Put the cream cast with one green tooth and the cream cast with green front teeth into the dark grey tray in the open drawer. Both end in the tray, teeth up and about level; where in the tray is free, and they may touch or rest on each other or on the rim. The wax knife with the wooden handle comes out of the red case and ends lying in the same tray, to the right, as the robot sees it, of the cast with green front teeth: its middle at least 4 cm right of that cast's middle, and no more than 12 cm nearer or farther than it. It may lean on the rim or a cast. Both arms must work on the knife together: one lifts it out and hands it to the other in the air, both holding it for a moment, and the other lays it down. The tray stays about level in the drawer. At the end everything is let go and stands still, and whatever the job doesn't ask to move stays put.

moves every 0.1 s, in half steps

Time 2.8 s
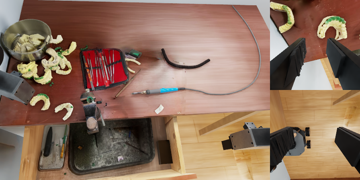C565 R601648269500600502600500505072e627629235 L422644302491599507595510471036e424608239

hold
L522492498498498496500
L544482498497498490500
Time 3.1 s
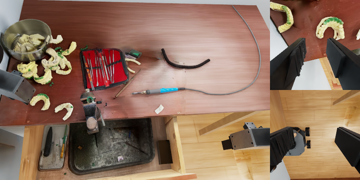C565 R601648269500600502600500505072e627629235 L424643302493600506596508472036e424607239

L558486497497498488500
L565494495497496488500
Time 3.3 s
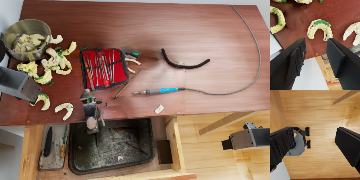C565 R601648269500600502600500505072e627629235 L431641301498600504596503474036e426605239

L553508494499498492500
L538518497
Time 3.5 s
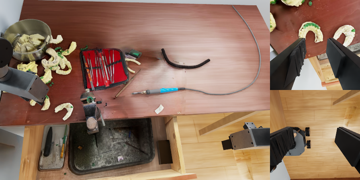C565 R601648269500600502600500505072e627629235 L436642301500600505597501474036e428604239

L520514498e492506499
L504504498e486504505
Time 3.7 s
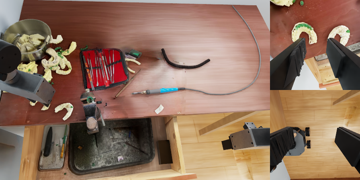C565 R601648269500600502600500505072e627629235 L439644301501600504596500473036e428605238

hold
hold
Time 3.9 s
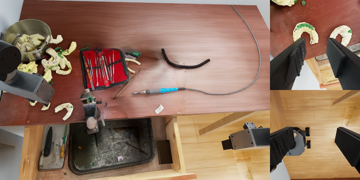C565 R601648269500600502600500505072e627629235 L438644301501600504596501473036e427606238

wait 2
L496532498498498498500
L492564497498496498500
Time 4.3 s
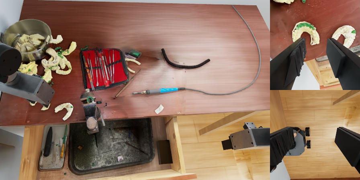C565 R601648269500600502600500505072e627629235 L437648301501600504597500475036e427608238

L494566496
L498558498
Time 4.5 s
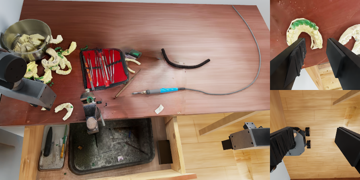C565 R601648269500600502600500505072e627629235 L437655301501600504597500476036e426612236

L500538498
L500520498e482514499
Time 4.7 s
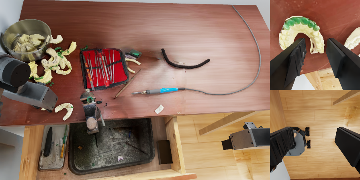C565 R601648269500600502600500505072e627629235 L437658300502600503597499475036e425613235

L500508500500498500495e482508502
L496502502500498502495
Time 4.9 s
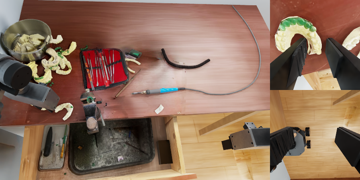C565 R601648269500600502600500505072e627629235 L438659300501600503597499476032e424614235

L498502500500500502493
L500500500500502500493
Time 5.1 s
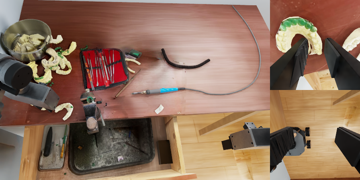C565 R601648269500600502600500505072e627629235 L438659300501600504597500476027e424614235

L500500500500500500493
L500502500500500500493
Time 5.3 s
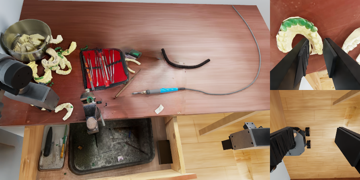C565 R601648269500600502600500505072e627629235 L438659300501600504597500476023e424614235

L500502500500500500493
L500500498500500500493
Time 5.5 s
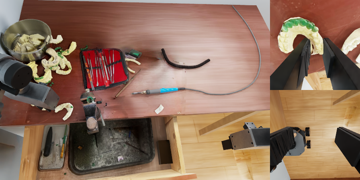C565 R601648269500600502600500505072e627629235 L438659300501600504597500476019e424614235

L500500498500500500493
L500500500500500500495
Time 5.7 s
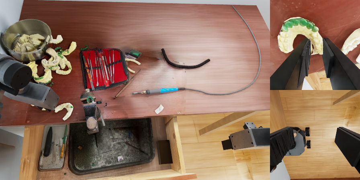C565 R601648269500600502600500505072e627629235 L438659300501600504597500476019e424614235

L500500500500500500495
L498480498500500500506
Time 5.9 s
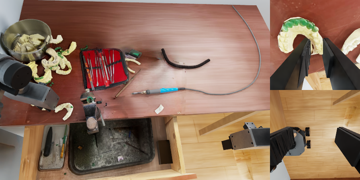C565 R601648269500600502600500505072e627629235 L437658300501600503597500476019e424614236

L498458496
L499452492
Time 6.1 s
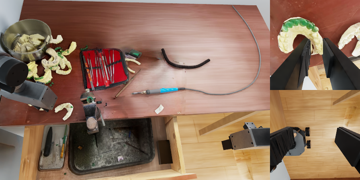C565 R601648269500600502600500505072e627629235 L437654299501600503597500477019e424612236

L497452488
L499474494
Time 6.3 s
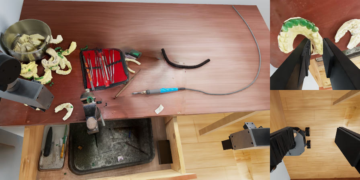C565 R601648269500600502600500505072e627629235 L436650298501600503597500477019e424611237

L500494500e488502503
Le488502503
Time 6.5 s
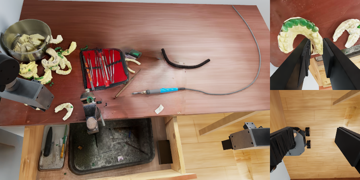C565 R601648269500600502600500505072e627629235 L437649298501600503597499476019e424611237

hold
hold
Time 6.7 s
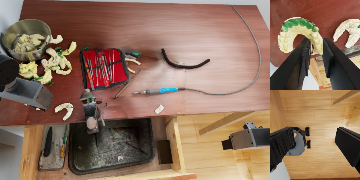C565 R601648269500600502600500505072e627629235 L437649298501600503597500476019e423611237

hold
hold
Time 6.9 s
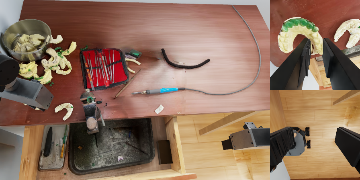C565 R601648269500600502600500505072e627629235 L436649298501600503597500476019e423611237

hold
L510500475500496500500
L518502449500490500500
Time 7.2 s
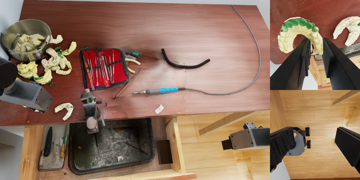C565 R601648269500600502600500505072e627629235 L437649294501600504598500479019e424614235

L533506420500484500500
L541508397500480500500
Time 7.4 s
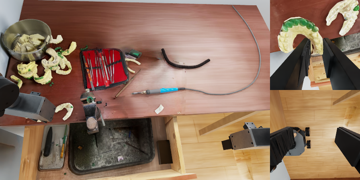C565 R601648269500600502600500505072e627629235 L441649285501600504599499487019e425619231

L547520396500478500500
L553530398500478500500
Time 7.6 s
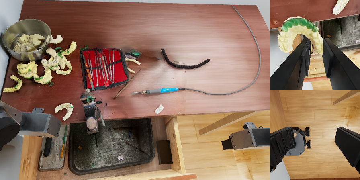C565 R601648269500600502600500505072e627629235 L447651273501600504600499497019e422625227

L562546411500482502500
L568560425500486502500
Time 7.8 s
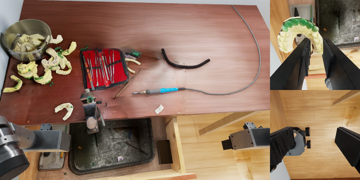C565 R601648269500600502600500505072e627629235 L454657264501600503600499504019e420629223

L573572444500492502500
L578582460
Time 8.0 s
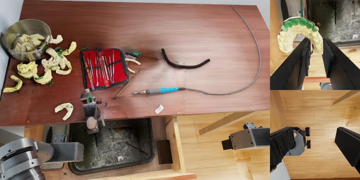C565 R601648269500600502600500505072e627629235 L463665259501600504600499507019e419631221

L572590478500498502500
L569594492
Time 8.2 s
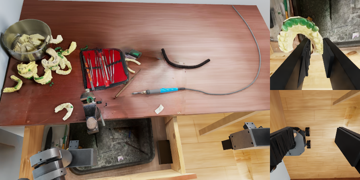C565 R601648269500600502600500505072e627629235 L472675257501600504600499507019e419632220

L546594506
L523594518
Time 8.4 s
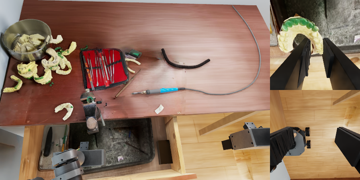C565 R601648269500600502600500505072e627629235 L476685259501600504600499508019e419632219

L509574513e489496507
L500552504e485496511
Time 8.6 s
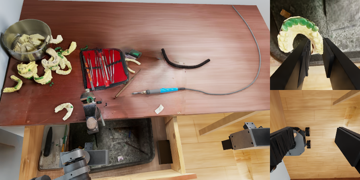C565 R601648269500600502600500505072e627629235 L478692259501600504600499507019e419632220

L496532506
L496518502
